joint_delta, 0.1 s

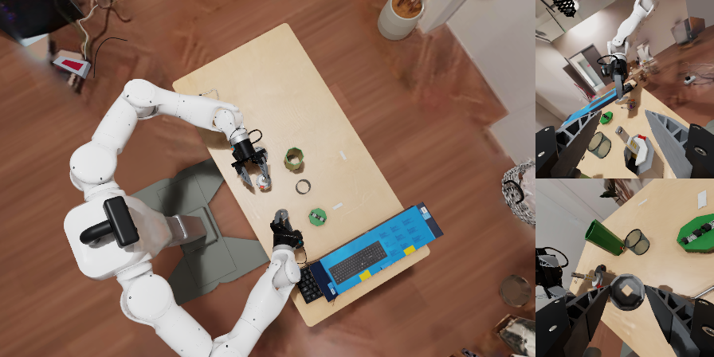R joints -36 -22 10 -95 109 31 10, 452 -156 101, 37 70 -62, 28 -71 -64, 52. L joints 32 -44 -4 -77 -39 -39 -41, 432 5 158, 1 -98 -21, -86 10 -49, 66. Camera 388 -162 1407, 6 12 -99, 90 -43 0

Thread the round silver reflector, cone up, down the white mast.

R476488502528542488567486 L499500501500500500501501
